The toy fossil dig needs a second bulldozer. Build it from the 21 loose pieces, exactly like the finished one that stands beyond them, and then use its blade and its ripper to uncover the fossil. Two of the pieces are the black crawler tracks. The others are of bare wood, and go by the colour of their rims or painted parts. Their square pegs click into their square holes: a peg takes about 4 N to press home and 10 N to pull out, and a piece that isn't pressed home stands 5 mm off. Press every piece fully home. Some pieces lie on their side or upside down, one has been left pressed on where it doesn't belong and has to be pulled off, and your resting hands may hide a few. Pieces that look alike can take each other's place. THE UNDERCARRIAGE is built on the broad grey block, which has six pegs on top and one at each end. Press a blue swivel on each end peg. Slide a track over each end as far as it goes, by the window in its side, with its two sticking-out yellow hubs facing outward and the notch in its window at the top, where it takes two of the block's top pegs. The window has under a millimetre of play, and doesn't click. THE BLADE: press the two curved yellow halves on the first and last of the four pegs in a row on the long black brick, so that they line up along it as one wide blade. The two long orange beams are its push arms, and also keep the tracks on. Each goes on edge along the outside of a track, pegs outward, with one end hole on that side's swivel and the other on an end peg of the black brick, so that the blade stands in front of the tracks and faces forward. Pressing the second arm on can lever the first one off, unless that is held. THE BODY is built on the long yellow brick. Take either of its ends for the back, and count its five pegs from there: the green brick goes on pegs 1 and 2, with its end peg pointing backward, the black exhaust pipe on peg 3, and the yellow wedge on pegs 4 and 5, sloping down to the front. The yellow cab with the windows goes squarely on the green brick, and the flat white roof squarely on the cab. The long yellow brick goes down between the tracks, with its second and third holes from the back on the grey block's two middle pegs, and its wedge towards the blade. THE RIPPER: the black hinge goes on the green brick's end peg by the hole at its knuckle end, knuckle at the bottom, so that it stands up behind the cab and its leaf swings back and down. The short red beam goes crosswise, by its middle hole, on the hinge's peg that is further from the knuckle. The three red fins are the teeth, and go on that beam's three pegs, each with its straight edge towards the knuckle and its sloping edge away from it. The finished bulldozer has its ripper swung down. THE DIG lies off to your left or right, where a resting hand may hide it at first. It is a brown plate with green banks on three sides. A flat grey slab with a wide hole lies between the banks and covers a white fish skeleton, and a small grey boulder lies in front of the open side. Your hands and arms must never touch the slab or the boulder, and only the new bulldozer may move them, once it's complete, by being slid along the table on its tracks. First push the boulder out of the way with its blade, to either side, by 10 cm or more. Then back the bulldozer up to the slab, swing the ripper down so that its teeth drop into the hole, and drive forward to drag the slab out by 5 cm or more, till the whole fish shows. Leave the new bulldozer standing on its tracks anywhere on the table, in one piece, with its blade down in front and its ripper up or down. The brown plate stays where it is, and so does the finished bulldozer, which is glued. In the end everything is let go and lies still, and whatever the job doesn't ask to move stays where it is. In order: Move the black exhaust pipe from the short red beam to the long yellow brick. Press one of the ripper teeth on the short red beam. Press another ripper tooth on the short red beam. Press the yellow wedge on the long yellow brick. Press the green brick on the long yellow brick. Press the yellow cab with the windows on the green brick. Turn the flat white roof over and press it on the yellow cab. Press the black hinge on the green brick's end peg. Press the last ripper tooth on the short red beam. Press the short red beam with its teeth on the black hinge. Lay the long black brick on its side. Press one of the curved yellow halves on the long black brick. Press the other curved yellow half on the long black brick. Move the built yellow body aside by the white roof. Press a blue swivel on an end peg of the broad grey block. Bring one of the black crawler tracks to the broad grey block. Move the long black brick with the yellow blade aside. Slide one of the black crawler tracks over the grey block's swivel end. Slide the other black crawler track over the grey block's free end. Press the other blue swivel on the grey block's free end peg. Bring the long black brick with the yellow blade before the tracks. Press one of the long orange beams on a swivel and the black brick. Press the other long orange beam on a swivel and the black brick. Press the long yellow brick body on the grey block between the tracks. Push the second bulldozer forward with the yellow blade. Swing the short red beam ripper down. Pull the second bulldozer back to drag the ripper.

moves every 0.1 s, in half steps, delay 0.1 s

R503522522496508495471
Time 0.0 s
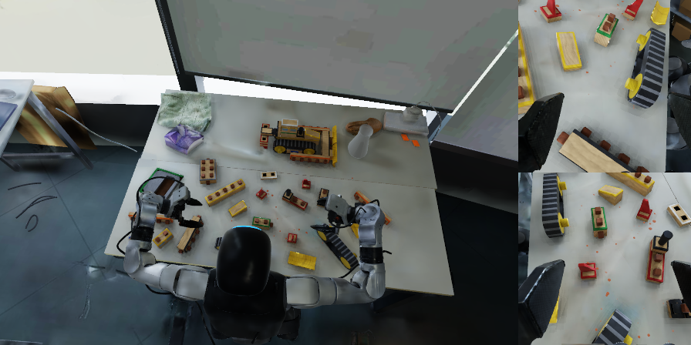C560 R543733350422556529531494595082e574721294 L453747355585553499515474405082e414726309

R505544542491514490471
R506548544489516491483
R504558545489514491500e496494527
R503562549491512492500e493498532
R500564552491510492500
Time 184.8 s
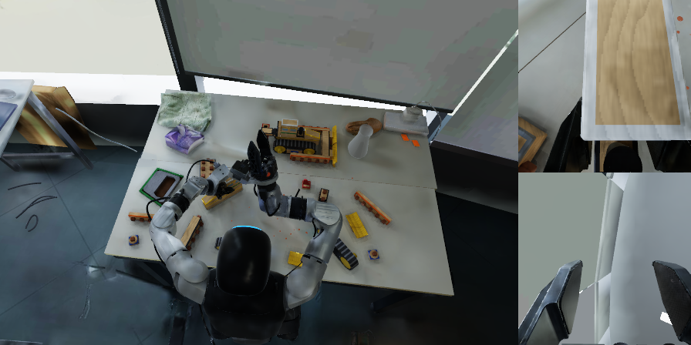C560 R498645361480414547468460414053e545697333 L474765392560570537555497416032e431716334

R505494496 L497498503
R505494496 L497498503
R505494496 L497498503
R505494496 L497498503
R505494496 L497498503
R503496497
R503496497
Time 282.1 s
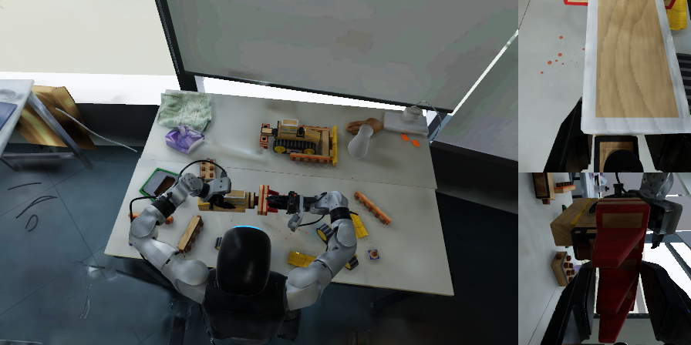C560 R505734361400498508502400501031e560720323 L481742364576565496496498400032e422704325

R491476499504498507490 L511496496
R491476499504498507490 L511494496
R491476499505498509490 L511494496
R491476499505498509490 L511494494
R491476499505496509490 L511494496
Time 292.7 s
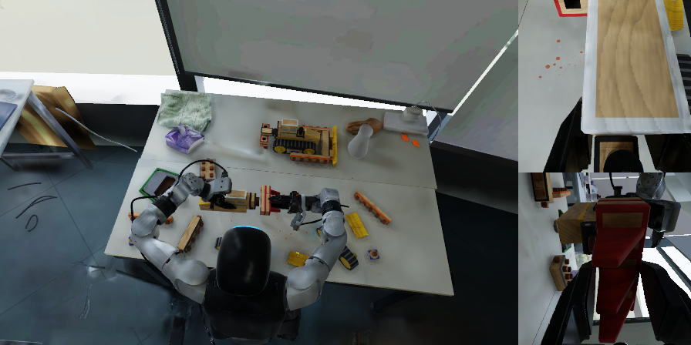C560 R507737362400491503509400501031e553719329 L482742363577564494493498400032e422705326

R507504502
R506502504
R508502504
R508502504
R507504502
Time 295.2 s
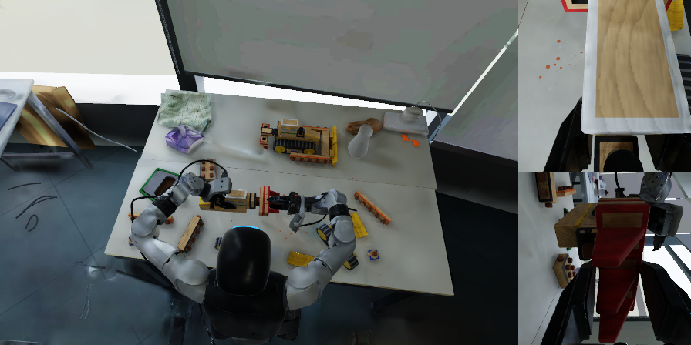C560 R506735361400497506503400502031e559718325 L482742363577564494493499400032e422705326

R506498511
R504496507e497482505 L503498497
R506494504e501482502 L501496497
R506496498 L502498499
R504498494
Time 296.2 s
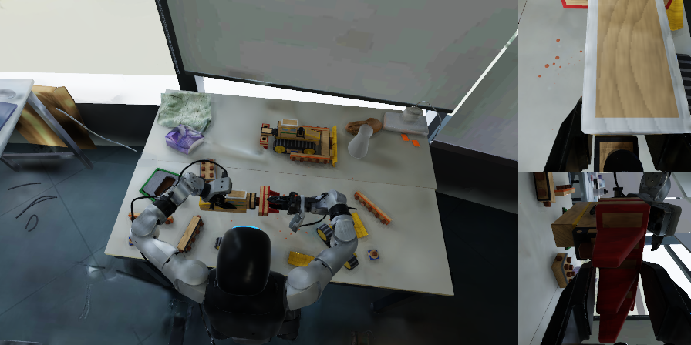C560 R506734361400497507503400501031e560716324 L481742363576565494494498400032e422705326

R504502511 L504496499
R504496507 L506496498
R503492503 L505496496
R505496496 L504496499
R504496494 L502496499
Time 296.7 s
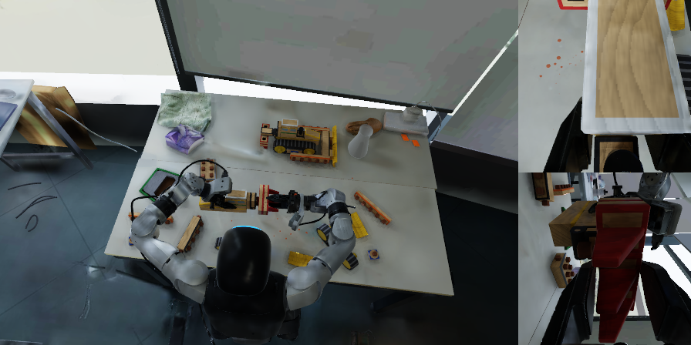C560 R505734361400497506503400502031e558716325 L482742363576564495494498400032e422705326

R504502494e510490493 L502498499
R503506495e507492496
R504512501
R504514507
R504508507
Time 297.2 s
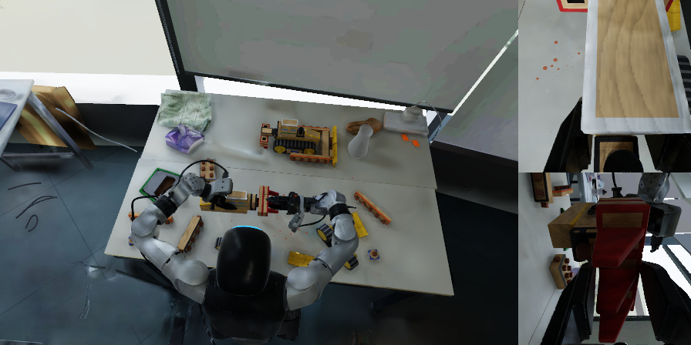C560 R505734360400496507504400501031e560715324 L482741363576564493493498400032e422705326

R504502505
R503500503
R505502503
R504502501
R505502503
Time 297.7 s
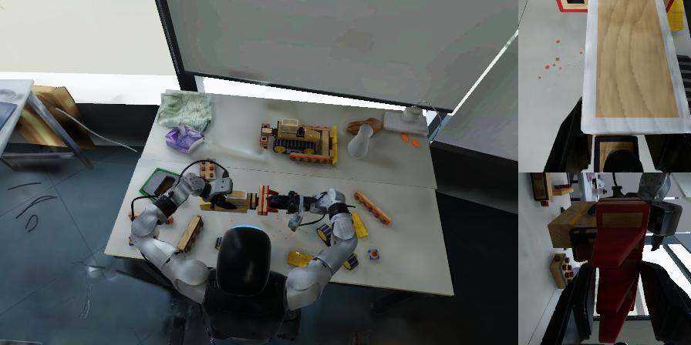C560 R505734361400496507504400501031e559715325 L482741363576564494494498400032e422705326

R503502503
R503504503
R503504503
R503504503
R503504503
R503504503
R503504503
R503504503
R503504503
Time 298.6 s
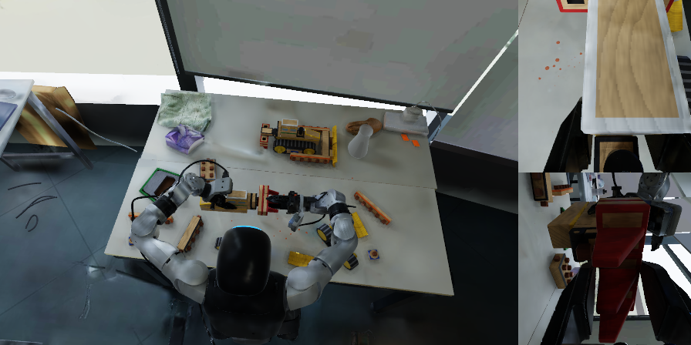C560 R505734361400496507504400501031e559715325 L482741363577564494493498400032e422705326

R501504504502500499490
R499504504503500501490 L501500502
R493508498502498499490 L512492498501502496490
R486510494501496497490 L523486495504506492490
R482512491500492494490 L532478490503510489490
R481516487498490492490 L538470488506512486490
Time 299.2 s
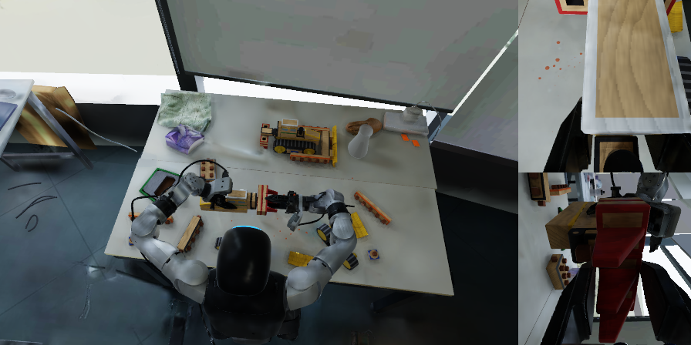C560 R504734361400495506505400500031e559715325 L482741363577564494494498400032e422705326

R480518483496492493490 L544464486507516483490
R476520478495492497490 L551458482508518480490
R475518481496488499490 L549458482507518481490
R476516485497484499490 L548458485508516480490
R476516485497486497490 L548458485508516480490
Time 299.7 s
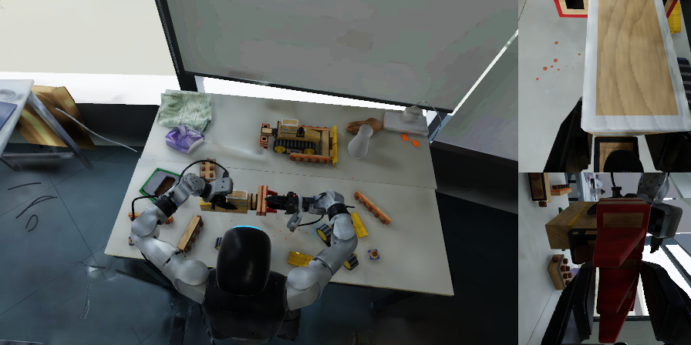C560 R504734361400495506505400500031e559715325 L483741363577563493494497400032e422705326

R478514484498490494490 L546460485509516482490
R486510488498494494490 L532472490507512489490
R492508494499496496490 L522482495506508494490
R494506496499498498490 L516488497505506496490
R497506499499500498490 L508492499506504498490
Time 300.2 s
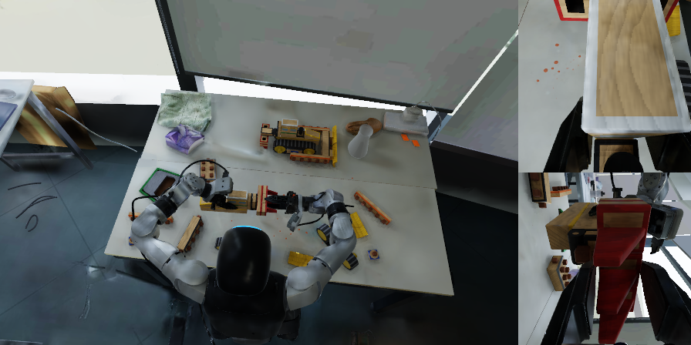C560 R504734361400495505505400500031e559715325 L483741363578563493494497400032e422705326

R501506502 L503496501504502499490
R503506503499502498490 L501500504504502501490
R506506504 L497502505503500503490
R510502505501504496490 L494504506503498503490
R510502505 L491506505
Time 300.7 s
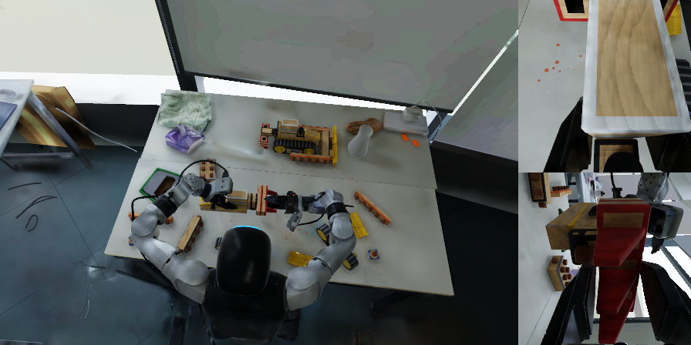C560 R504734361400495506505400500030e558715325 L483741363578563494494498400032e422705326

R512504505501506496490 L489508506502496506490
R515506508501506496490 L483510507500496506490
R515506508501506496490 L483510507500496506490
R513506506499506496490 L483508507500496506490
R513506506501506496490 L487510506500494506490
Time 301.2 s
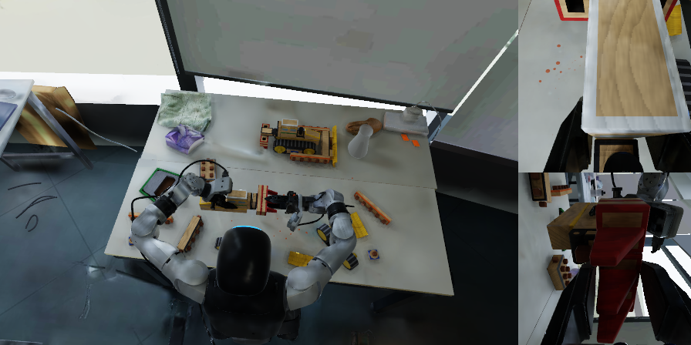C560 R504734361400495506505400500030e559715325 L483741363578562494494498400032e422705326

R513506506501506496490 L487508506500494506490
R512506505 L487508504500496506490
R512506505 L487508504500496506490
R513506506 L487508504500496506490
R511506507 L487508506500496506490
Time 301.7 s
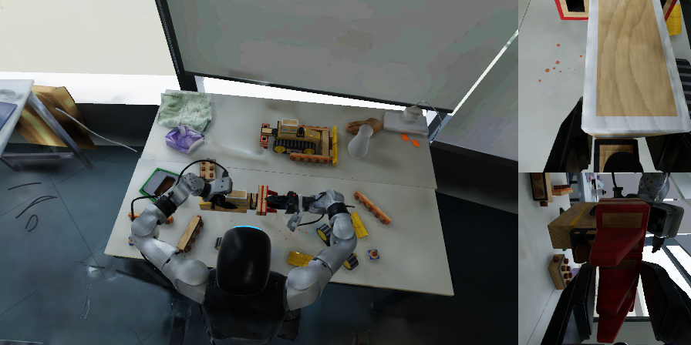C560 R504734361400496506504400500030e559715325 L483741363578563494494498400032e422705326

R511506507 L487508506500496506490
R513504506 L487508506500496506490
R513506506 L487508506500494506490
R513506506 L487508506500494506490
R513506506 L489508506500496506490
R513506506 L489508506500496506490
R513506506 L489508506500496506490
R511506507 L487510504499496504490
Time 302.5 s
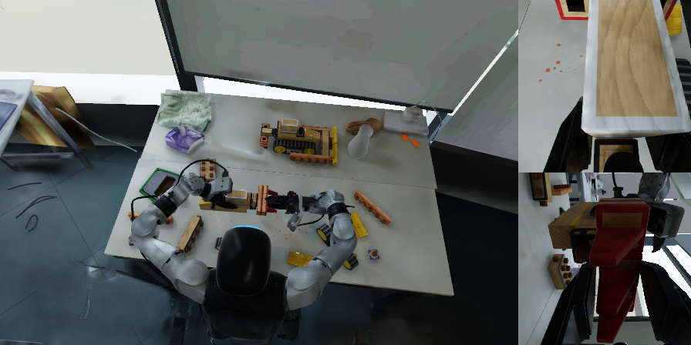C560 R504734361400496506504400500030e559715325 L483741363578563494494498400032e422705326

R510506505 L487510504499496504490
R508506504 L487510504499496504490
R508506504 L487510504500496506490
R508506504 L487510504500496506490
R507504502502502499490 L492506502499496503490
R504504501503500501490 L501500502500498500490
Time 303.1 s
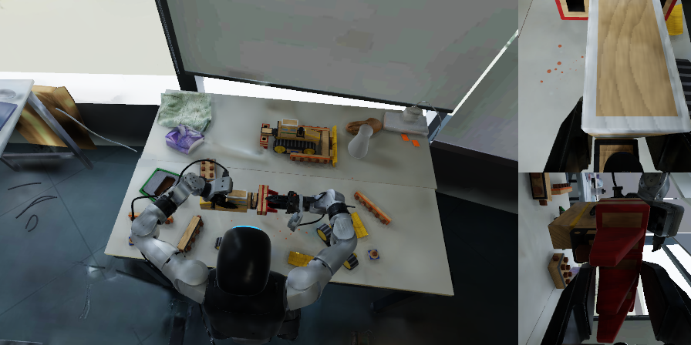C560 R504734361400496507504400500031e559715325 L483741363578563494494499400032e422705326

R501504502
R495504504
R494504502499500498521 L496502501
R496502501499500498521
R496500499500500500518
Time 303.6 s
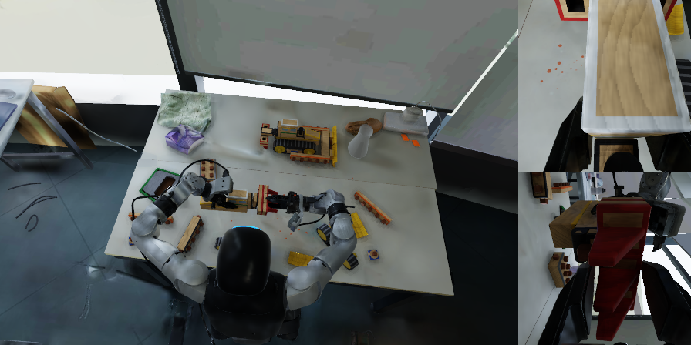C560 R505735362400496507504400499040e559715325 L483741364577563495494499400032e422705326

R495496497
R493496498
R492494496
R492494496
R492494496
R492494496
R517496494
R542496493
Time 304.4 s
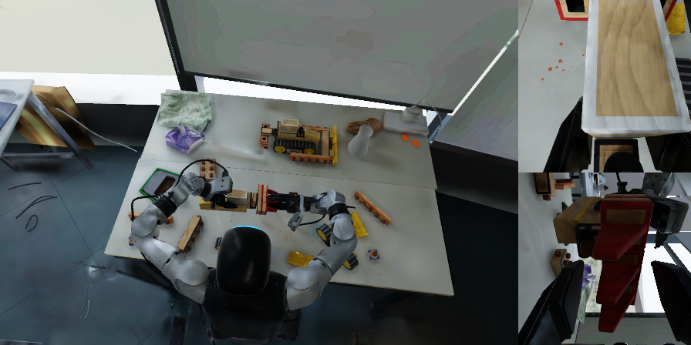C560 R506735362400496509504400499051e559715325 L482741364577563495495499400032e422705326

R563502492
R567504491
R542506493 L500490515501486497490
R517506494 L501482529501472497490
L501486554499462496490
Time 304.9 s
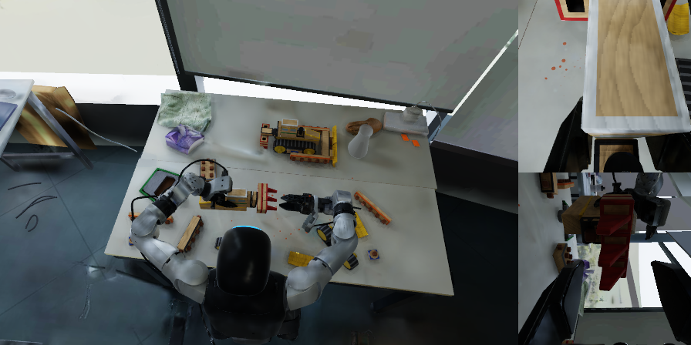C560 R517735361400495508505400498051e559714325 L482741365577563499499500400032e422705326

R497500497 L502494571499460496490
R497500497 L499500557499470496490
R496500499 L494508561501472497490
R496500499 L496514566501474496490
R495500497 L498520572501472496490
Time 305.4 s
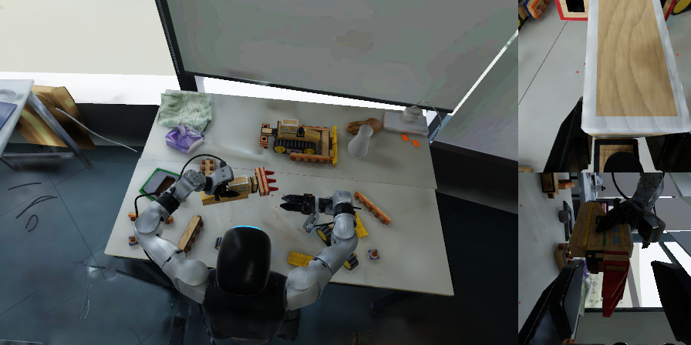C560 R517735361400495508505400498051e559714325 L483741377577562516521499402032e425706329

R494500496 L492530572501468497490
R495500497 L494536565501470497490
R493498498 L496538560501472497490
R492498496 L495524542501482497490
R492500496 L493522530502484499490
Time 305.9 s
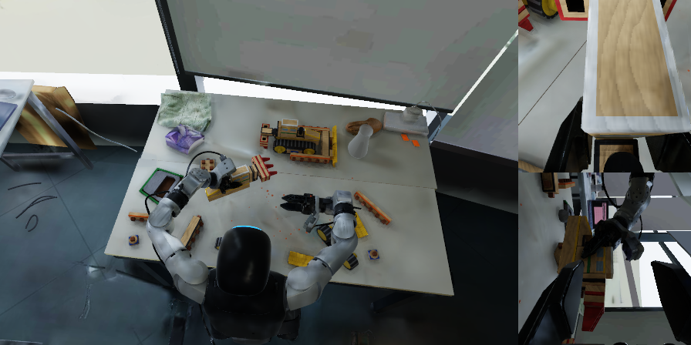C560 R518735361400496509504400498051e559714325 L483749390573561531541498409032e431711334

R493498498 L494524521502486499490
R493496498 L499526515501486497490
R493496498 L500520513501488497490
R493498498 L502512512501492497490
R493498498 L504508511503494497490
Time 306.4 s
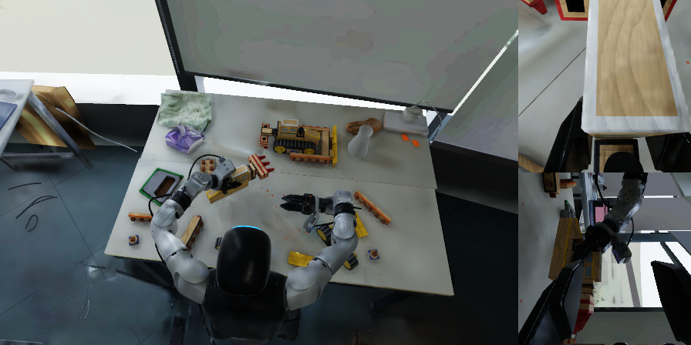C560 R517735361400496509504400499051e559714325 L482756394569562538550498413032e432715334

R495498497 L501508510504494499490
R495498497 L499508511502492499490
R495500497 L503506510501494497490
R495500497 L502502508
R493500498 L500498506
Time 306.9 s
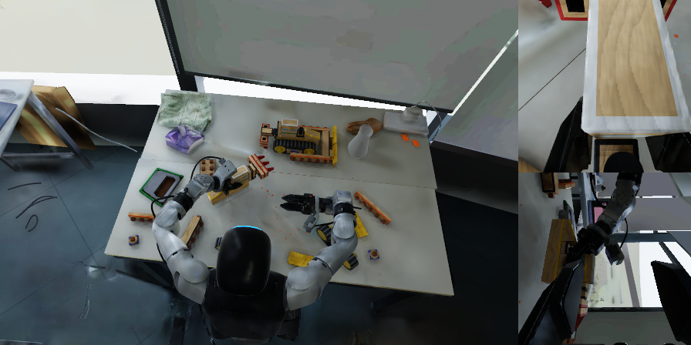C560 R517735361400495508504400499051e559714325 L482759395567561541553498416032e433717335

R493500498 L502494506
R493500498 L503492503
R493500498 L503492503
R493500498 L503492503
R495500497 L501494504
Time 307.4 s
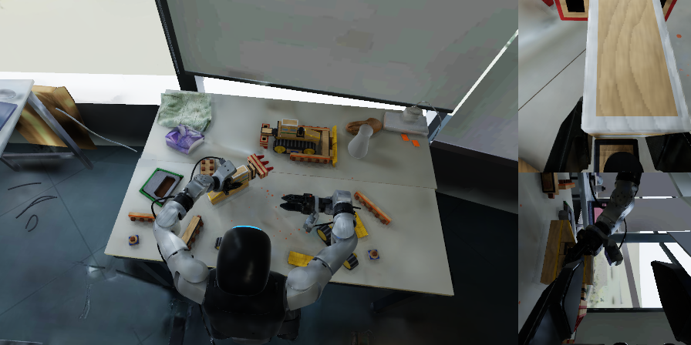C560 R517735361400495508504400499051e559714325 L482760395567561542554498416032e434717335

L501492504
L501492504
L503492501
L503492501
L503492501
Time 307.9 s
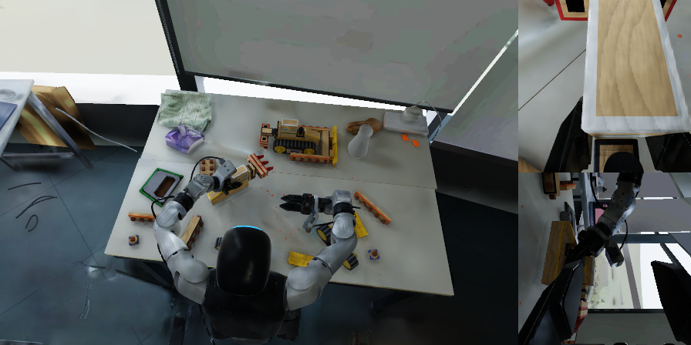C560 R517735361400496508504400499051e559714325 L482760396567561542554498416032e434717335

L501492504
L501492502
L501502502503498501490
L501508502
L501506504
L505506503
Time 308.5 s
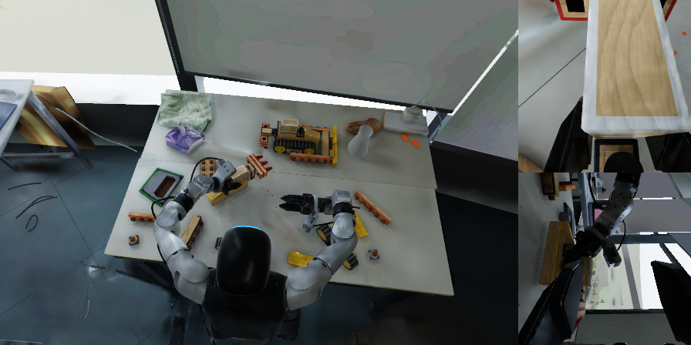C560 R517735361400496507504400499051e559714325 L481761396566562543556498417032e433718335

L503508503
L499510503
L499508503
L499508503
L500506500
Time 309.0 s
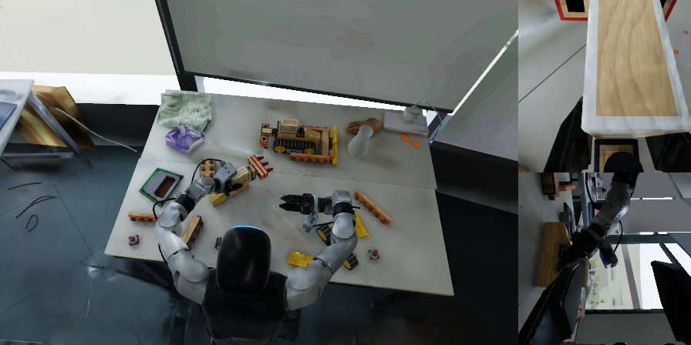C560 R517735361400496507504400499051e559714325 L482763396567561543556498417032e434719335

hold
L500500500503502503521
L499500503503502503521
L498500501503502503518
L496504499
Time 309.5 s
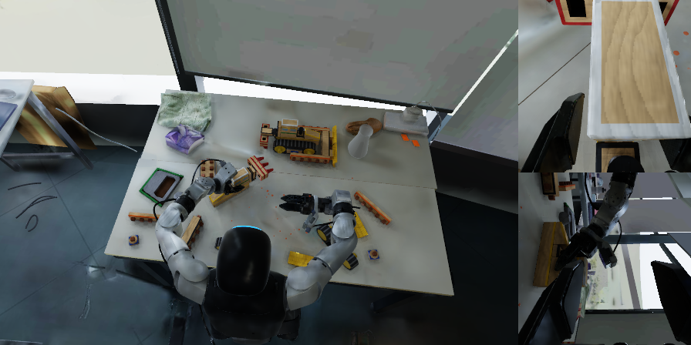C560 R517735361400496507504400499051e559714325 L483763396567559544555499417050e434720335

L497504499
L496506499
L495506497
L495506497
L495506497
L495506497
L495506497
L495506497
L495506497
L495506497
L497506497
L497504499
